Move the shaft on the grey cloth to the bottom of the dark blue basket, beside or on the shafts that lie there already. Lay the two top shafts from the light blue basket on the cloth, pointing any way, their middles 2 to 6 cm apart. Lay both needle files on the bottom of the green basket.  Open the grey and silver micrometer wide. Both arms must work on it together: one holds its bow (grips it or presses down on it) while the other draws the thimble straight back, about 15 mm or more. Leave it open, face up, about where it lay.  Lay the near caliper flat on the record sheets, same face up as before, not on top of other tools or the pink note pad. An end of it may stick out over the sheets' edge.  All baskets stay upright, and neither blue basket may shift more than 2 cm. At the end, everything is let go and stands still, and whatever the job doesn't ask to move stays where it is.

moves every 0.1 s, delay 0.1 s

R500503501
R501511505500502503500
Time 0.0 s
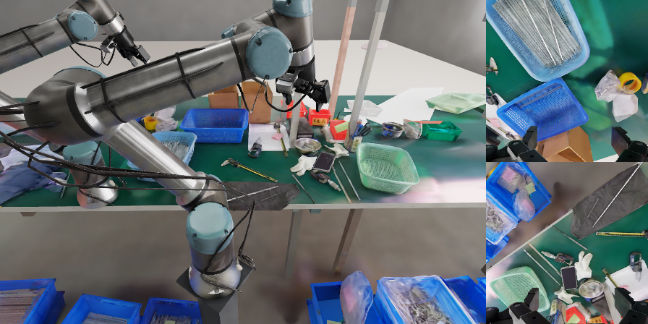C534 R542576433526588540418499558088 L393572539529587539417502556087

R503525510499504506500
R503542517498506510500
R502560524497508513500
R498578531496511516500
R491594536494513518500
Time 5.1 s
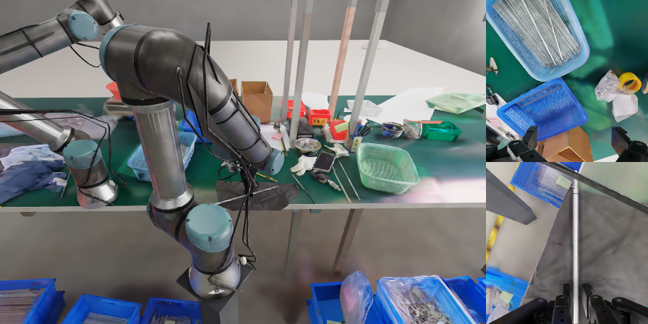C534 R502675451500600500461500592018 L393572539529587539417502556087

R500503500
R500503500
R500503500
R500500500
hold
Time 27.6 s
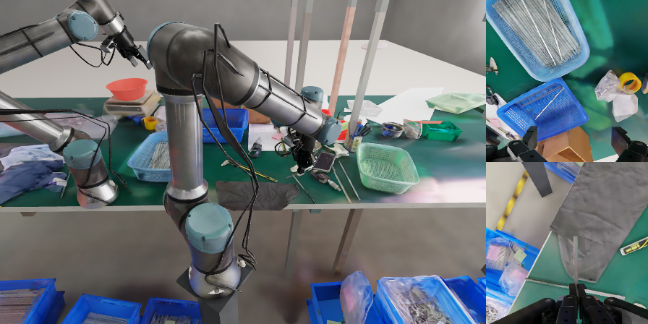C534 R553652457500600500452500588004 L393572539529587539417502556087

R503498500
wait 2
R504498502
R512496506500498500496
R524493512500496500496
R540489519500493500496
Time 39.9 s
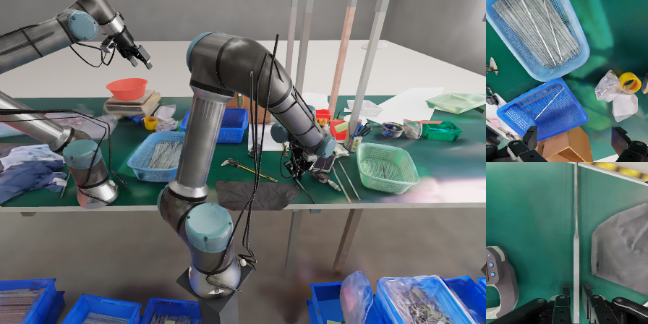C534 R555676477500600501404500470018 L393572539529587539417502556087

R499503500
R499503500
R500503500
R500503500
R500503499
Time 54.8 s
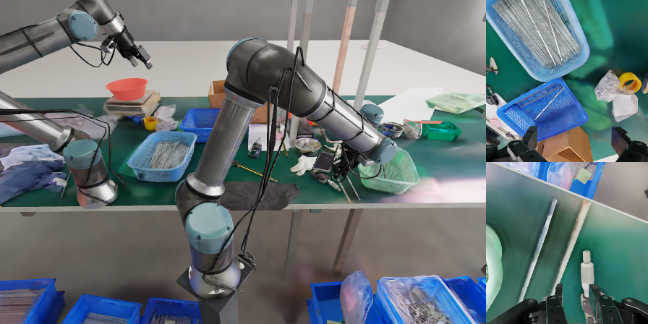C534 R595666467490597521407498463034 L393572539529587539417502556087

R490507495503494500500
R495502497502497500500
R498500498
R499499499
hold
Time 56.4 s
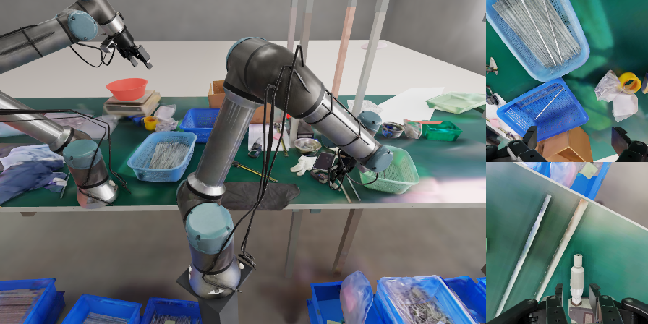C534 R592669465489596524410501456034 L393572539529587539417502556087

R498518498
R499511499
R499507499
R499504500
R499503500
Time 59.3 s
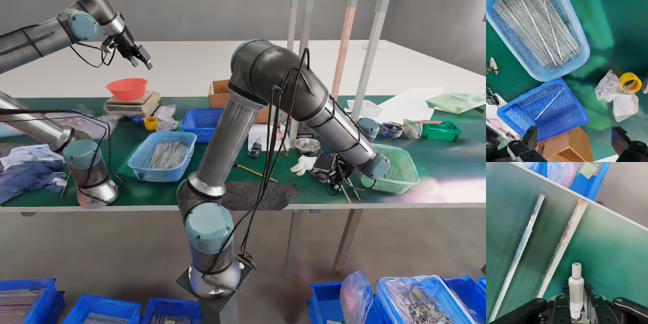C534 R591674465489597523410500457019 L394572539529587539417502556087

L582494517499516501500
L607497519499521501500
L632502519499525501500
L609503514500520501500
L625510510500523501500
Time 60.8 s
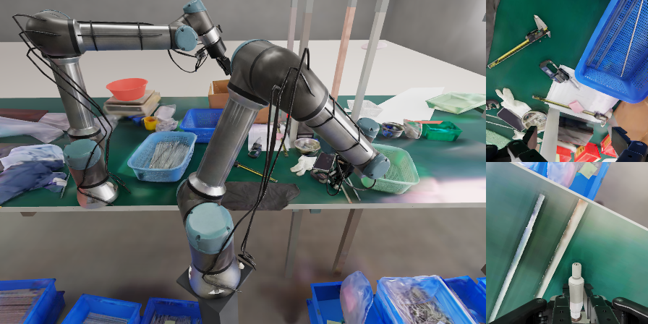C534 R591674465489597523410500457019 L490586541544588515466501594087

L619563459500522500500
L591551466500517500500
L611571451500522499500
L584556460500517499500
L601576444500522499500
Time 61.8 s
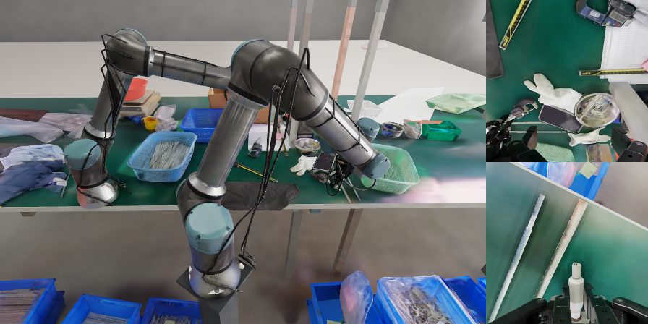C534 R591674465489597523410500457019 L546623516548588497505501600087

L564577439500518499500
L563585432500519498500
L557585432500518498500
L551585432500518498500
L543577438500516499500
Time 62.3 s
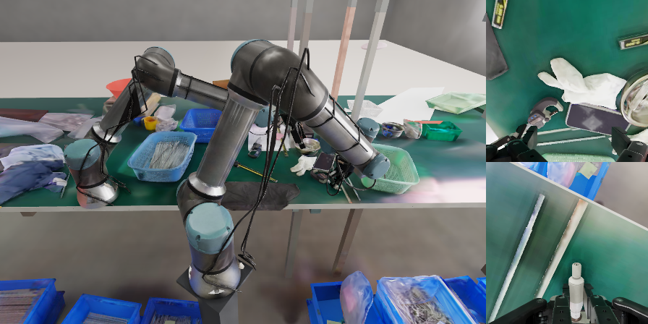C534 R591674465489597523410500457019 L566648496547587487525501597087

L531560451500512499500
L520540467500508499500
L511524480500505499500
L506513489
L503506494
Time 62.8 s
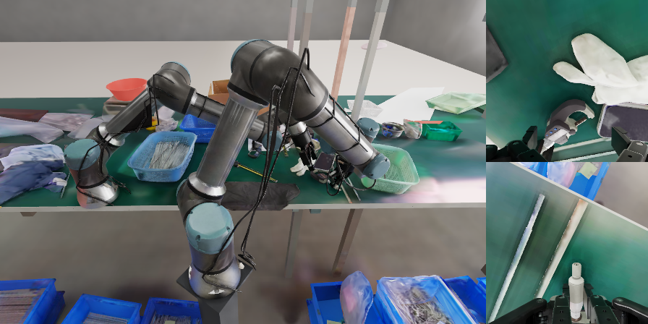C534 R591674465489597523410500457019 L575664483546587482536500593087

L502503497
L501502498
hold
hold
L501502499500500500460
L501503499500500500460
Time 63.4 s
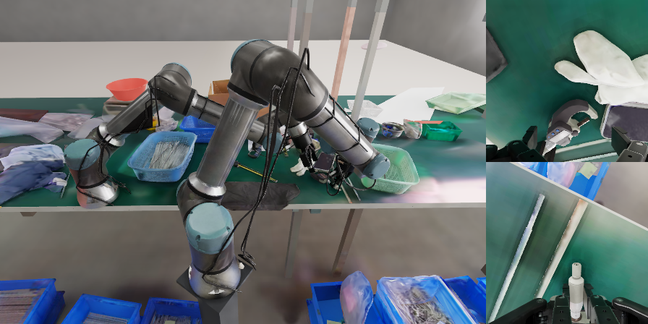C534 R591674465489597523410500457019 L576665482547587482537500593087

L501504499500500500460
L501504499
L501504499500500500460
L501504499500500500460
L501504499500500500460
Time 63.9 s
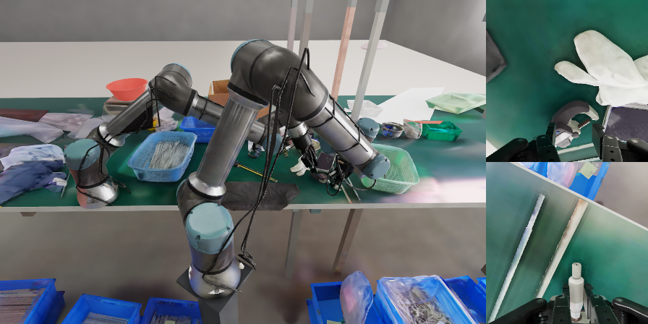C534 R591674465489597523410500457019 L576666482547587482537500593047

L501504499500500500460
L501504499500500500461
L500504499500500500475
L500504499500500500488
L500504499500500500493
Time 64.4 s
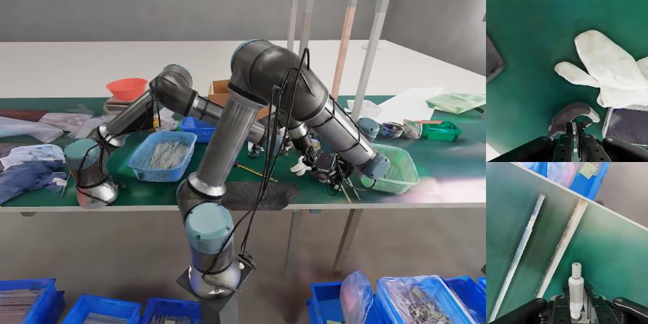C534 R591674465489597523410500457019 L576667482547586481537500593005

L500505499
L500506499
L500506499
L500506499
L500505500
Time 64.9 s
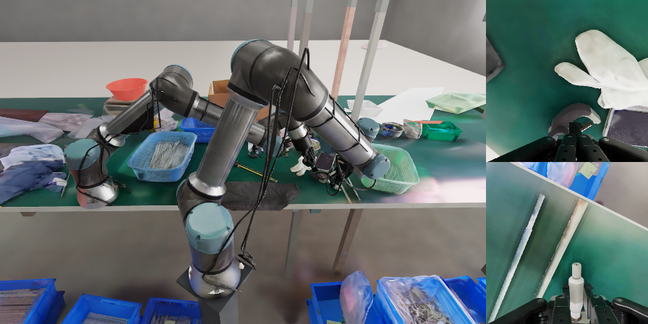C534 R591674465489597523410500457019 L576668482547586481537500593000

L499505500
L499505500
L499505500
L499505500
L500504500
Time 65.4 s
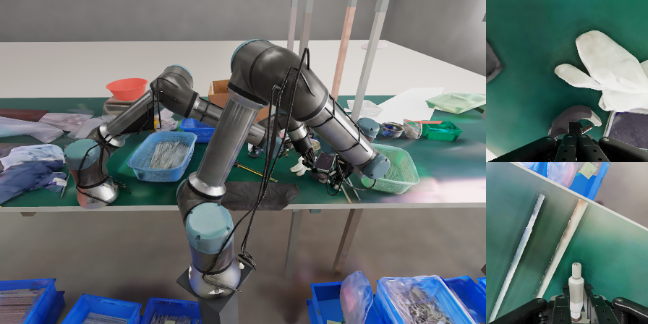C534 R591674465489597523410500457019 L576669482547586481537500593000

L500505500
L500505500
L500505500
L500505500
L500505500
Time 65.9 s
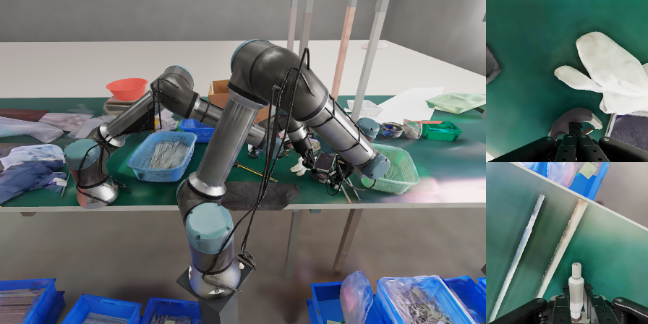C534 R591674465489597523410500457019 L576670482547586481537500593000

L500505500
L500504500
L499505500
L499505500
L500500500
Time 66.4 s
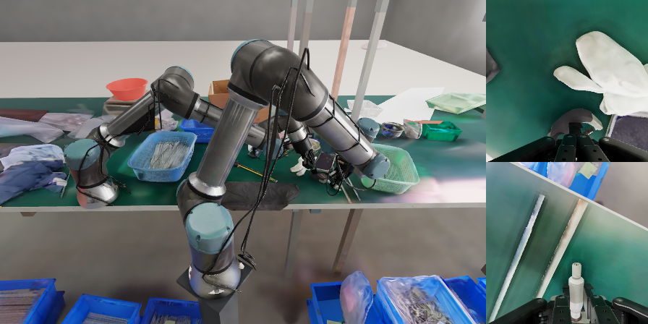C534 R591674465489597523410500457019 L576671482547586481537500593000

hold
L500499500
L500498500
hold
L500499500
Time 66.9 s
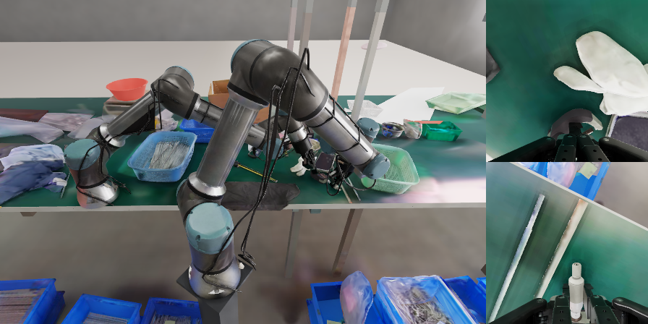C534 R591674465489597523410500457019 L576671482547586481537500593000

L499501500
hold
hold
hold
hold
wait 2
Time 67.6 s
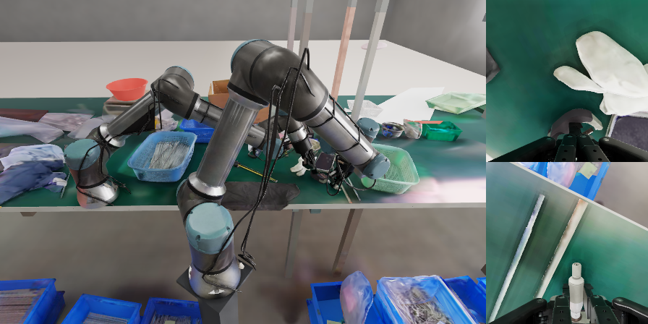C534 R591674464489597524410500457019 L576671482547586481537500593000

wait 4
R501500499
R502500497
R502500497
R502500495
R503500495
R503500494
R503500494
R503500494
R502500495
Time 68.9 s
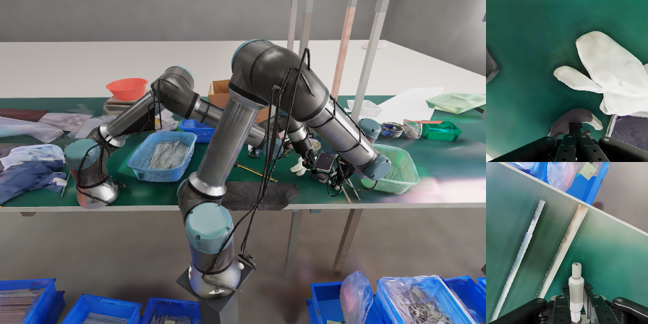C534 R592674463489597524410500457019 L576671482547586481537500593000

R502500495
R502500496
R502500496
R502500496
R502500495
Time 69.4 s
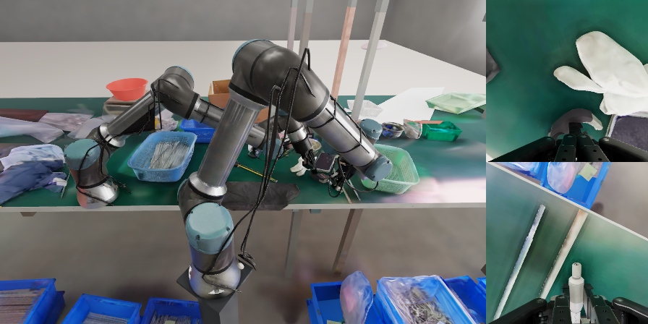C534 R592674462489597524410500457019 L576671482547586481537500593000

R502500496
R502500496
R502500496
R502500496
R502500495
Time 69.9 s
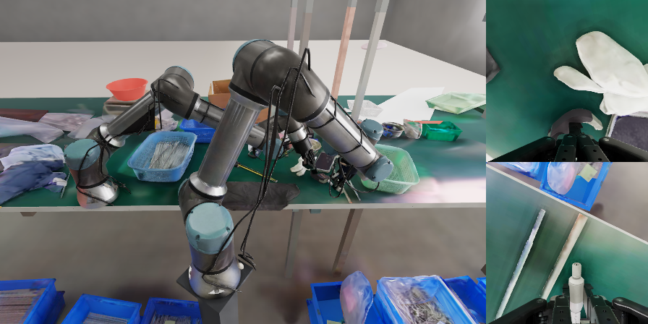C534 R593674461489597524410500457019 L576671482547586481537500593000

R502500496
R502500497
R501500498
hold
hold
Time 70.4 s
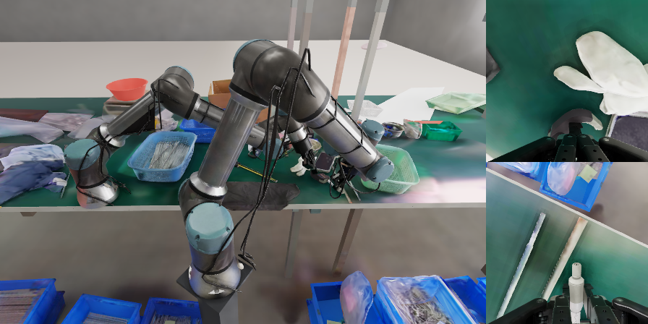C534 R593674460489597524410500457019 L576671482547586481537500593000

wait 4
R501499499500500500514
R501499499500500500510 L499499500
R501499499500500500510 L499498500
R500499499500500500510 L499497500
R500491499500500500509 L499489500
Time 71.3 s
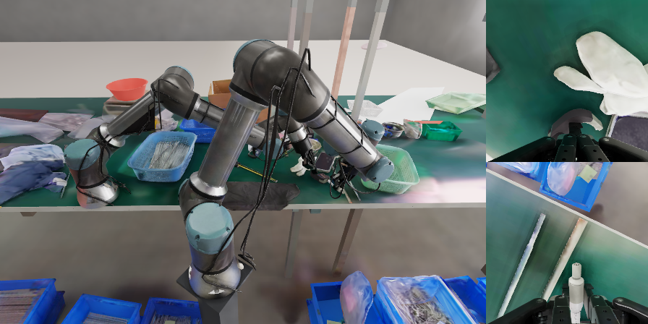C534 R593674460489597524410500457025 L576671482547586481537500593000

R500483500 L500482500
R499469495500500500531 L495469501500500500529
R498458491500500499531 L491457503500500500529
R495450482500500499531 L482449505500500500529
R492446474500500499531 L473446508500500500529
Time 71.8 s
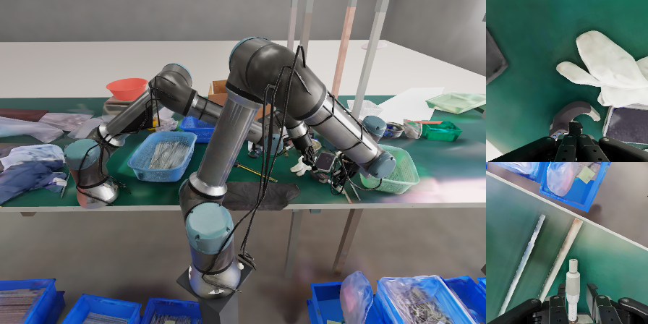C534 R593669459488597523410500457034 L575665482546587481537500593006

R493458477500500500521 L476458508500500500517
R494471483500500500507 L482470506
R496483490 L489482504
R498491495 L494490502
R499495497 L498495501
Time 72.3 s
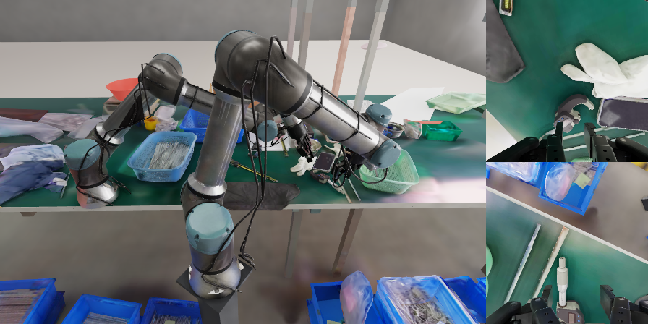C534 R591658453489597523410500457060 L569654483546587481537500593029

R499497498
L501502500
L502503500
L502504500
L503504500
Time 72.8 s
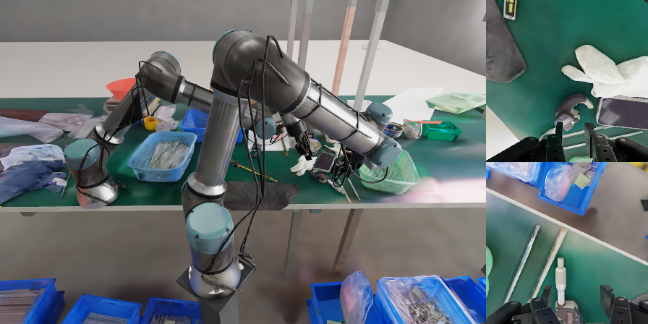C534 R591656453489597523410500457060 L568652484546587481537500593029

L503504500
L503503500
L503503500
L503503500
L503503500
L503504499
L503504499
L503504499
L503504499
L502504499
L502503499
L501502499
L501502499
L501502499
L501502499
R500495500500502500500 L501502499
R498481498500506499500
R495460494501512499500
R489433490502519498500
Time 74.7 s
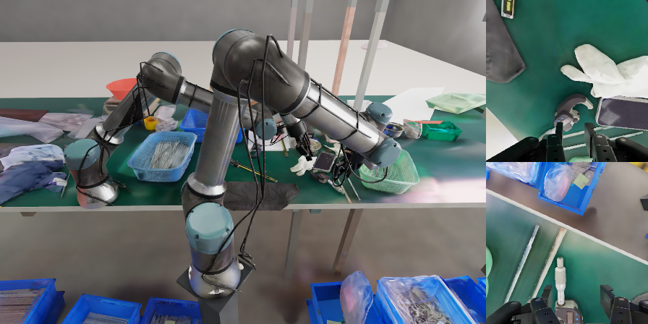C534 R591655453489597524409500458060 L569653484546587481537500593029

R481410484503526498500
R471390479505533498500
R459377475507538497500
R464402479506531498500
R454399477507533498500
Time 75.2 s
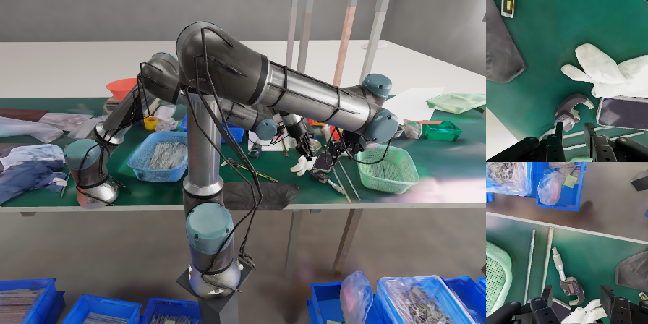C534 R585629448498596529401503485060 L569653483546587481537500593029

R444399475508535499500
R431395472510539499500
R442418478508531499500
R435422477509532499500
R431429478510532500500
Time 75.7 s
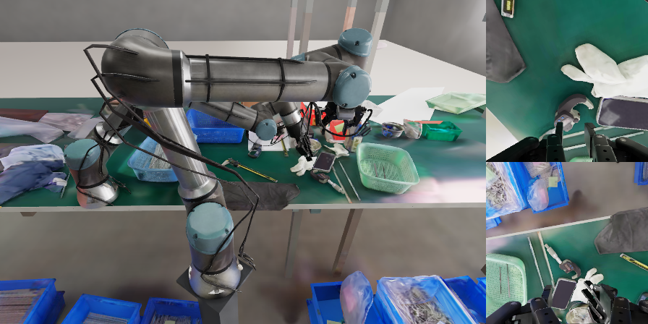C534 R569599441511593535402504521060 L569653483546587481537500593029

R427433478511532500500
R427440480511531500500
R435452483510526500500
R450466487508520500500
R467479492505513500500
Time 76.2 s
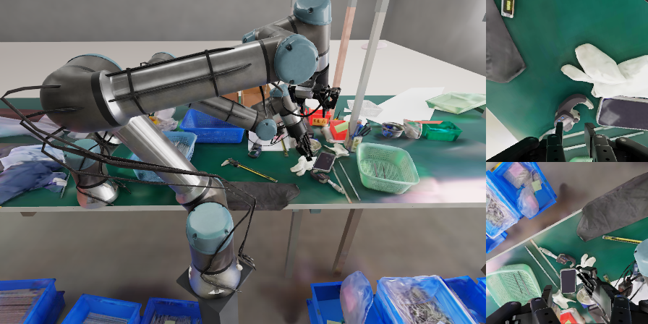C534 R549580435523589539413501550060 L569653483546587481537500593029

R480489495503507500500
R490494497502504500500
R495498499
R497499499
hold
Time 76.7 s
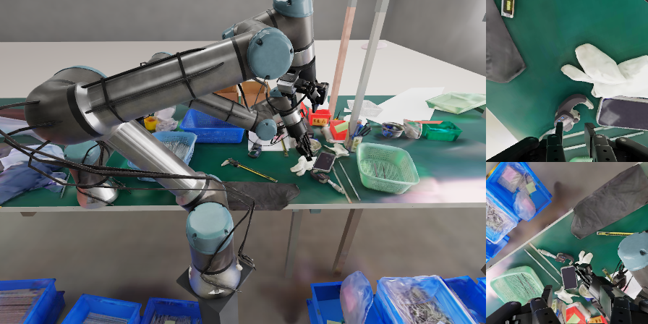C534 R542576433527588540418499557060 L569653483546587481537500593029

L492503504502500502500
L470512511505503506500
L437524522510506513500
L399535533514510520500
L363544541517514527500
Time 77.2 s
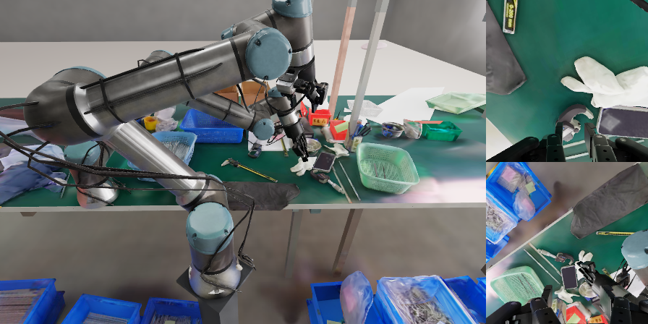C534 R542576433527588540418499558060 L562656486542589484539498592029

L383536534514512523500
L366537535514515525500
L401526525510511518500
L387526525509513520500
L387524523508513520500
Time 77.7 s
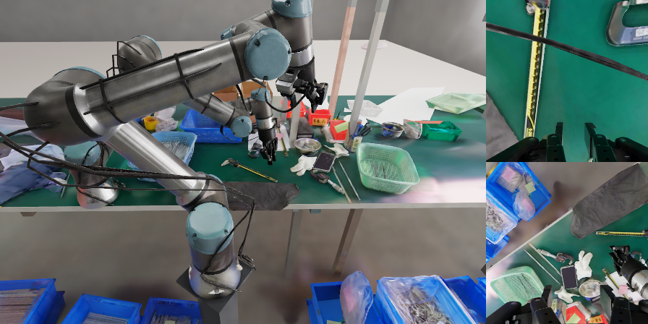C534 R542576433527588540418499558060 L527667496518598494551496586029

L399520520507512518500
L425514514505509514500
L453509509503505509500
L474505505502503505500
L488502503
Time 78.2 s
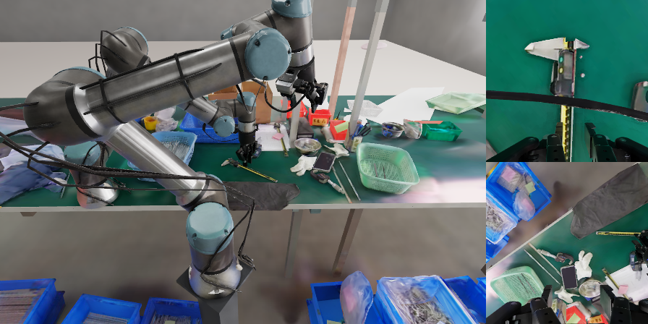C534 R542576433527588540418499558060 L501672501501600499561500580029

L494501502
L497500501
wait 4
L500502500
L500502500
L500503499
L500504499
L499504498
L499505498
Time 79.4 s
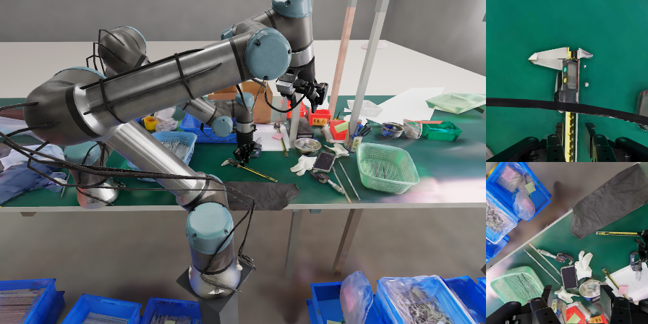C534 R542576433527588540418499558060 L498672502500600500561500579029

L499505498
L500505498
L500505499
L500506499
L500506499
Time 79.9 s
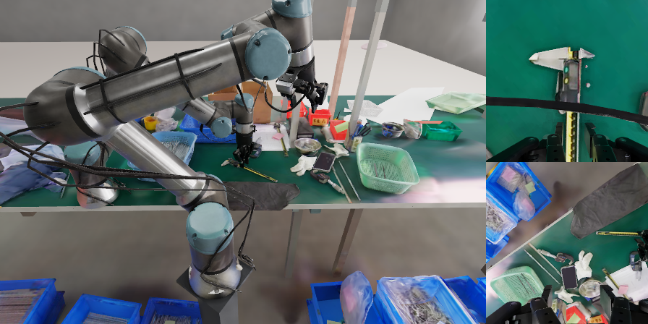C534 R542576433527588540418499558060 L498673501500600500561500579029

L501506499
L501506499
L501506499
L501506499
L500506499
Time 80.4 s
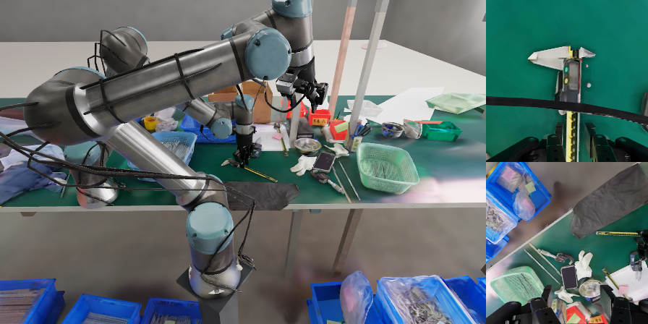C534 R542576433527588540418499558060 L498674501500600500561500579029

L500506499
L500506499
L500506499
L501505499
L501505499
